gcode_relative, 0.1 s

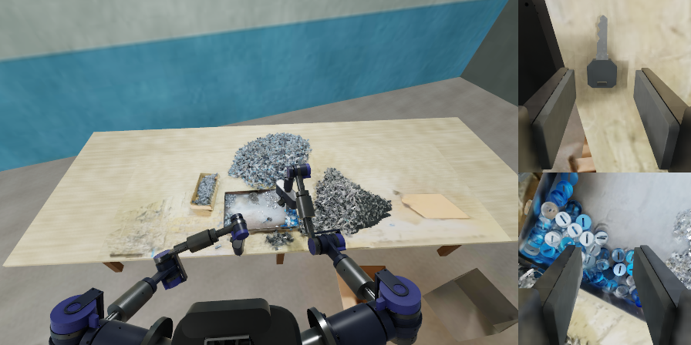R 634 -230 119, 1 0 -100, 85 53 1, 28. L 452 25 27, 0 -1 -100, 98 -20 0, 34. Camera -100 -60 1252, 67 -2 -75, -6 -100 -2

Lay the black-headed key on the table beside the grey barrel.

T1 G91 G1 X0.0 Y0.0 Z0.0 A0.0 B0.0 C0.0 S27.5
T2 G91 G1 X0.0 Y0.1 Z-0.6 A0.0 B0.0 C0.0 S32.6
